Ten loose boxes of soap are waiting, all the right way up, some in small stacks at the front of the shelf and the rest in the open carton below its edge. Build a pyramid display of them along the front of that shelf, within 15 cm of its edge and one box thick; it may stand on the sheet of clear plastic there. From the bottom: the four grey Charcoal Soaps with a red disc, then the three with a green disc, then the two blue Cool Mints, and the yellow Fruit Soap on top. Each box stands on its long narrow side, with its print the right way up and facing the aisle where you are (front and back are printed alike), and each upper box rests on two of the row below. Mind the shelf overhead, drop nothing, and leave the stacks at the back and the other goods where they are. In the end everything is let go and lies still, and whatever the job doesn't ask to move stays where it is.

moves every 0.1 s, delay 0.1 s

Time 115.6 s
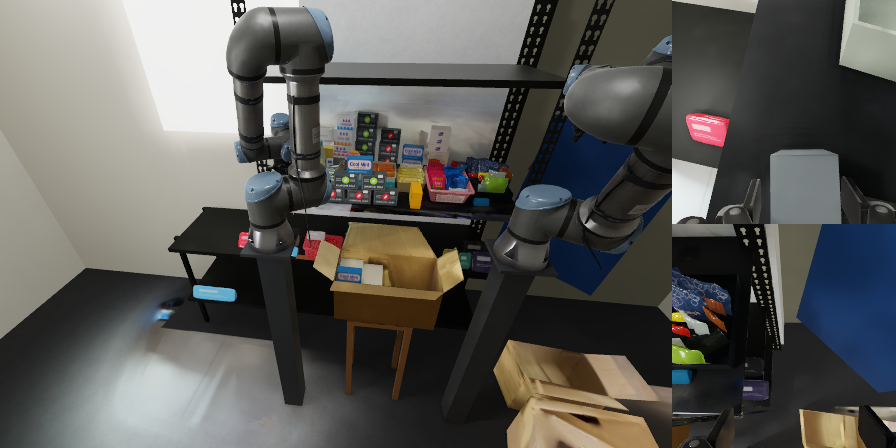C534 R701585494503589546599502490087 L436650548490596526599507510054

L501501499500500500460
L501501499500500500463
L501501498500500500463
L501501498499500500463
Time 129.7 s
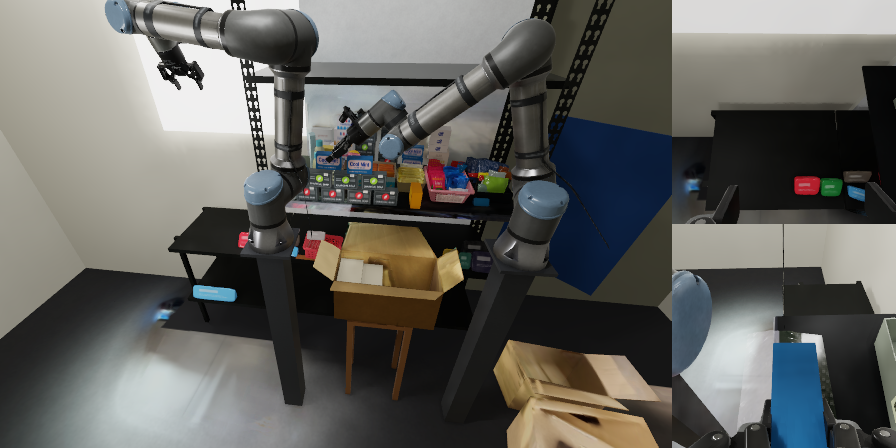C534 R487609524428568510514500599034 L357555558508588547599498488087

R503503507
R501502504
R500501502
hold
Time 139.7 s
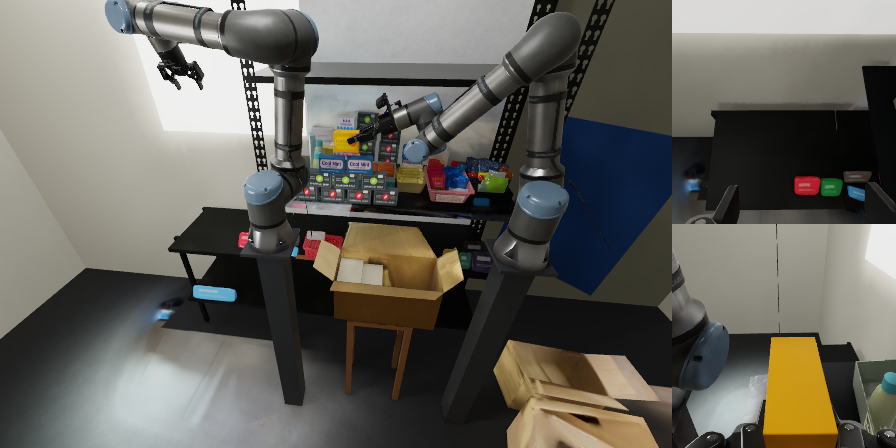C534 R505591524410542512513500599039 L357555558508588547599498488087

R499502501
R499502500
R499502500
R499502500
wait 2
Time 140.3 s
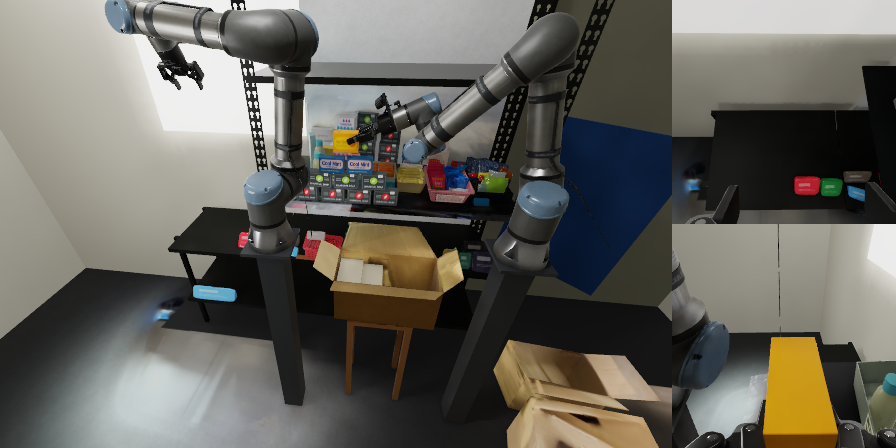C534 R505592524410543512513500599039 L357555558508588547599498488087

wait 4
R500504500
R500509500
R500513500
R501516499
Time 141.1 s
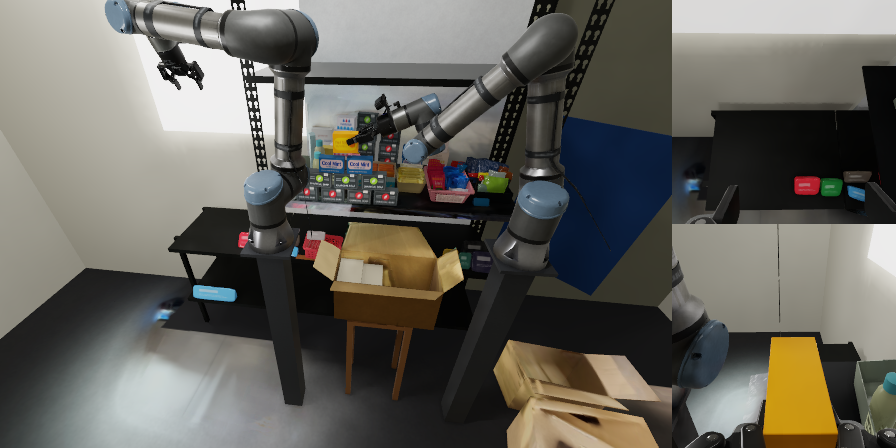C534 R505593525410543512513500599039 L357555558508588547599498488087

R501515499
R501513499
R501509499
R501506500
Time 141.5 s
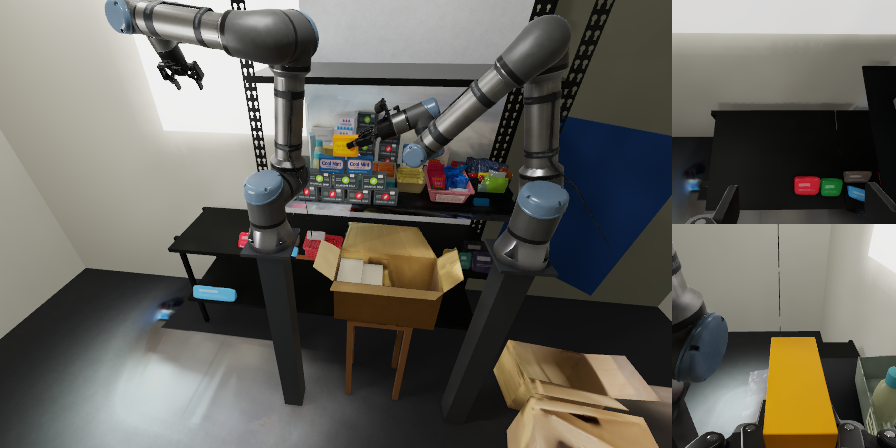C534 R505596524410543512513500599039 L357555558508588547599498488087

R501504500500500501524
R501503500500500501524
R501502500499500500524
R501502500499500500524
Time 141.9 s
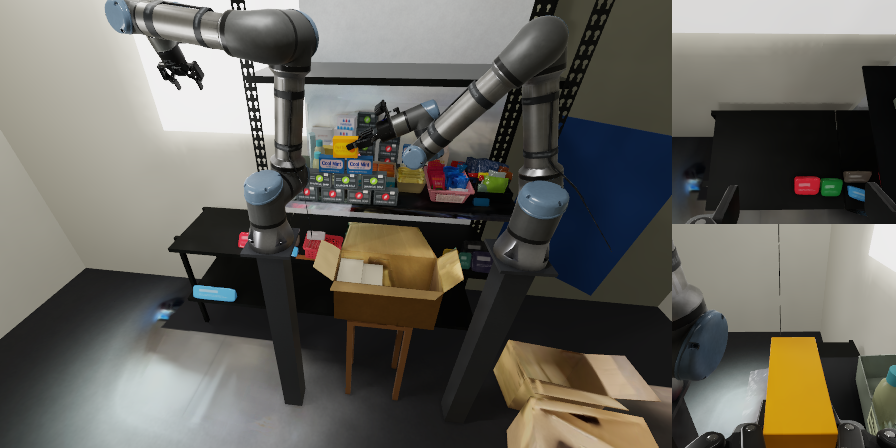C534 R505597524410542512513500599039 L357555558508588547599498488087

R501501500499500500523
R501501500500500500508
hold
hold
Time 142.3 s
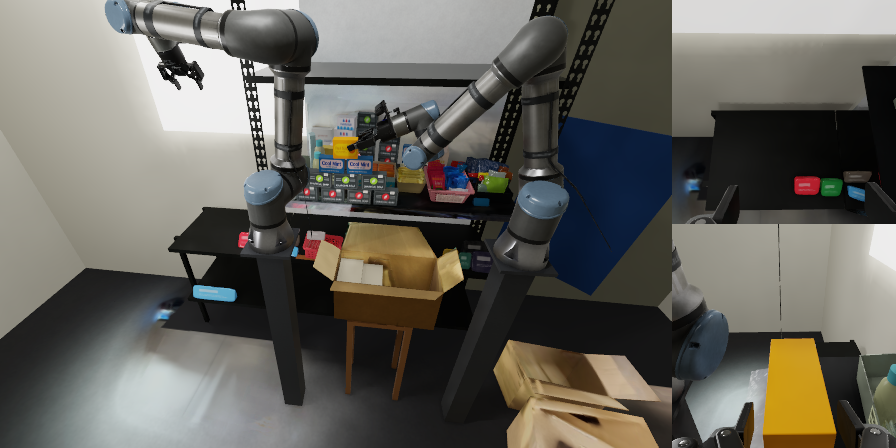C534 R505597524410542511512500599063 L357555558508588547599498488087

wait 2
R519491498
R539482495
R550477491500502500500
R555475488500503500500
R541487480500513499500
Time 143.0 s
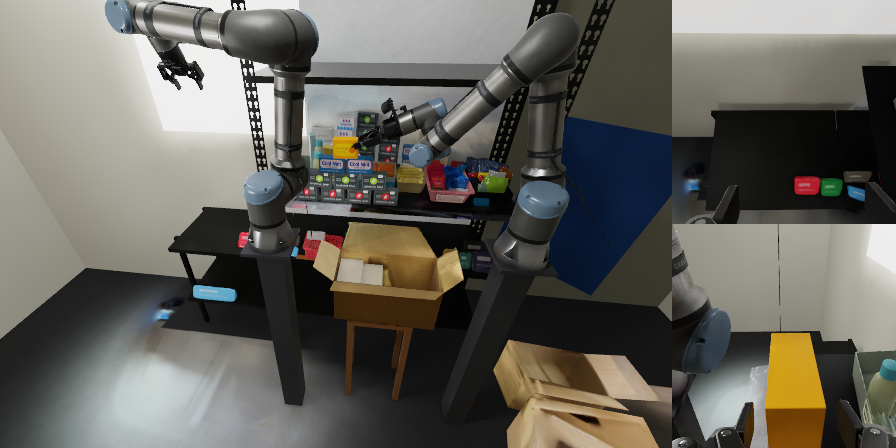C534 R512594523410542512513500599062 L357555558508588547599498488087

R527499472500521498500
R516505461499532495500
R511507452499539493500
R507505444498544493500
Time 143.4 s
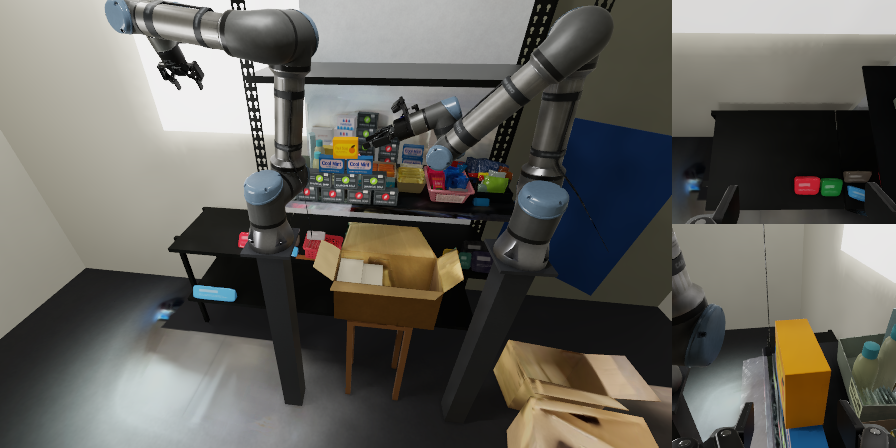C534 R520593517414545525528500596062 L357555558508588547599498488087

R505504438499546494500
R503506434500546498500
R501507431501546501500
R501510434503542503500
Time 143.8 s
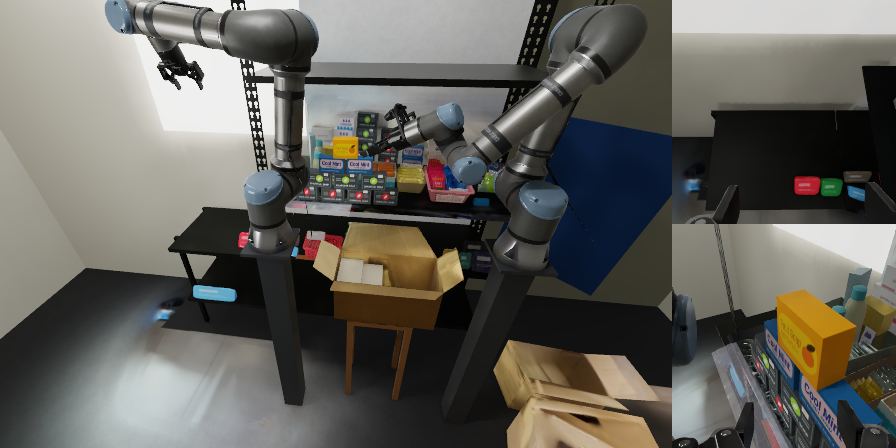C534 R521597504432552552561499580062 L357555558508588547599498488087

R501511439505537505500
R501513444506532506525
R501514447507529506525
R502515451508526506525
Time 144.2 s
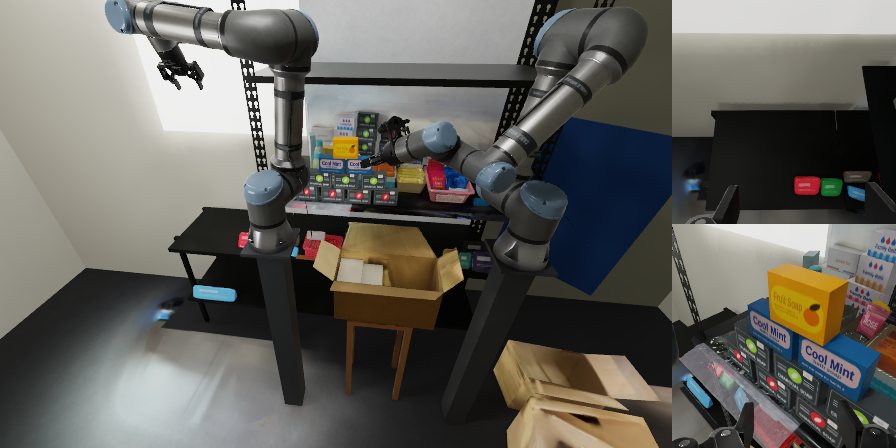C534 R522601490452551571582499557062 L357555558508588547599498488087

R503515455508524506525
R503513463508519505515
R503511469507515504500
R502507478505511503500
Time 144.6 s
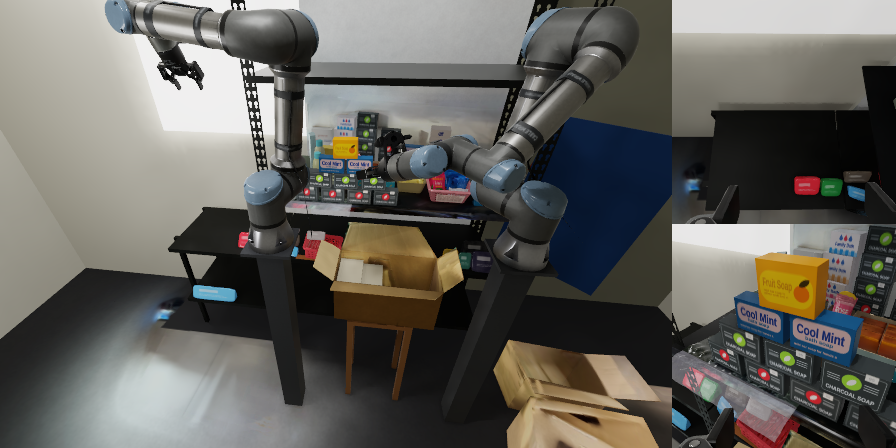C534 R522605480465545582592499539087 L357555558508588547599498488087

R501505484503507502500
R500503490502505501500
R499502494
R499501496
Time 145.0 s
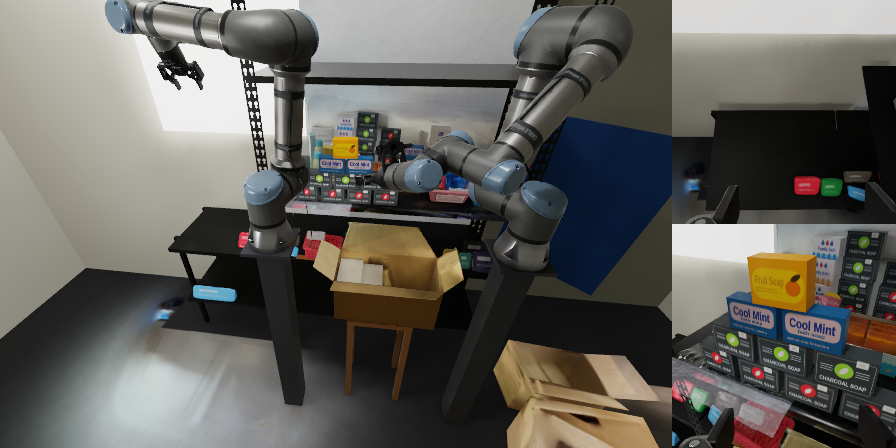C534 R523607476470541586595500533087 L357555558508588547599498488087

R499500497
R499499498
hold
hold
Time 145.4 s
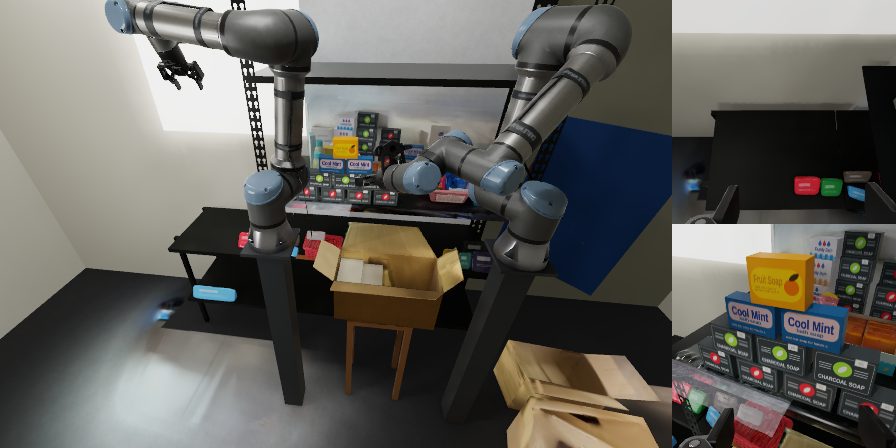C534 R523607475472541587595500531087 L357555558508588547599498488087

hold
hold
hold
hold
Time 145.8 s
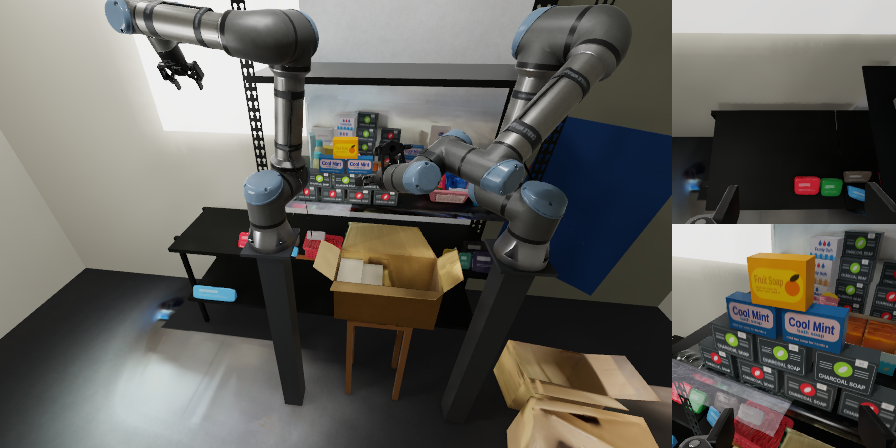C534 R523607475472541587595500531087 L357555558508588547599498488087

hold
hold
hold
hold
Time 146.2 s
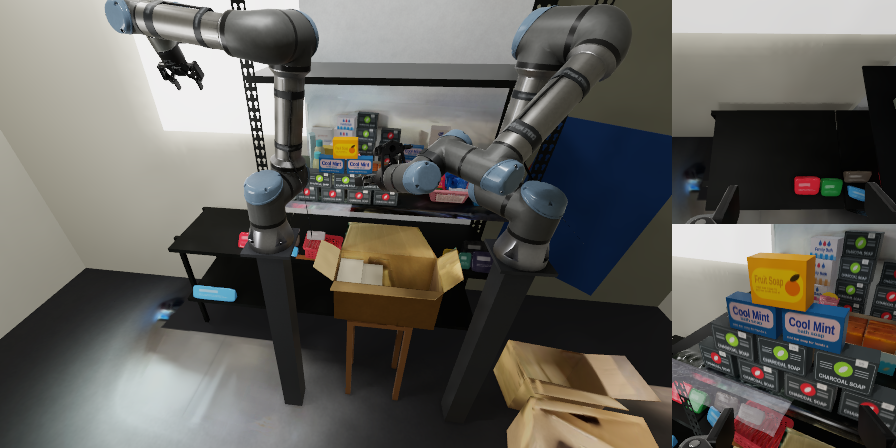C534 R522607475471541587595500531087 L357555558508588547599498488087

hold
hold
hold
hold
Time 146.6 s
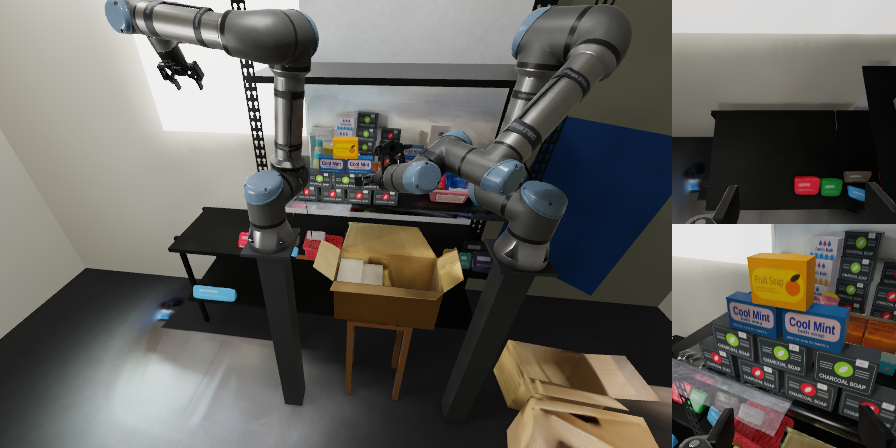C534 R522606475471541587595500531087 L357555558508588547599498488087

hold
hold
hold
hold
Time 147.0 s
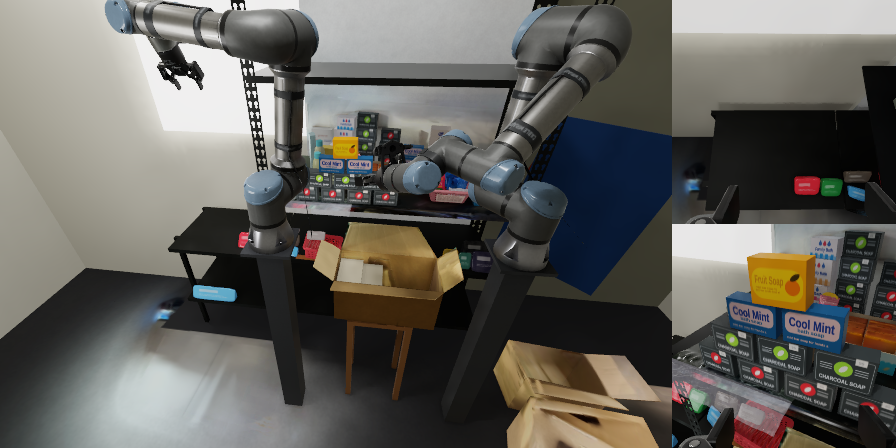C534 R523607475471541587595500531087 L357555558508588547599498488087

done
